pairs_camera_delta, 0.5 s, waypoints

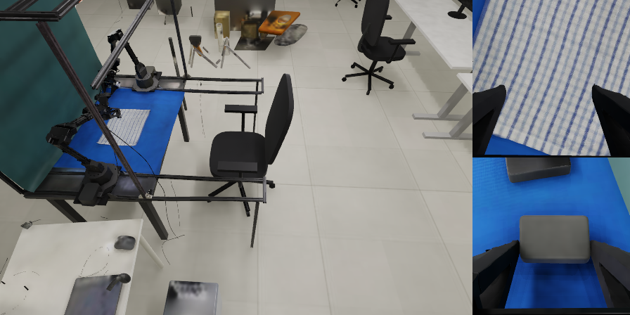R -1027 -523 2072, -17 98 -10, -98 -16 12, 53. L -803 -260 1672, -17 7 98, 95 -23 19, 66. Camera 1326, 0 -62 -78

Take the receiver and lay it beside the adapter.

R: position x=+3 y=+0 z=+3 rotation rx=-0.2 ry=+0.4 rz=-0.5 grip=-6 | L: position x=+0 y=+0 z=+0 rotation rx=+0.0 ry=+0.1 rz=+0.2 grip=+1
